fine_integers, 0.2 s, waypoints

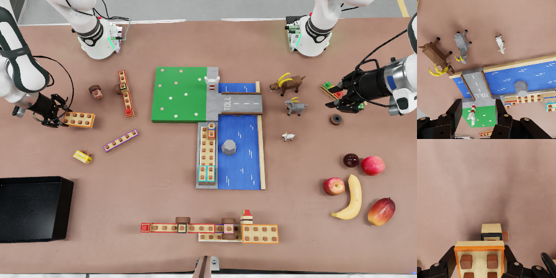R 405 -600 57, 2 27 -96, -100 10 0, 63. L 468 417 333, -20 -43 -88, 95 -30 -8, 49. Camera 855 34 1047, -33 -1 -94, 0 100 -2
40545,-60003,5687,-19674,21727,2687,6340,46779,41738,33271,22713,17058,-6401,4867

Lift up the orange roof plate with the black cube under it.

40448,-59980,5512,-19689,21744,2672,2346,46768,41748,33263,22722,17067,-6396,4820
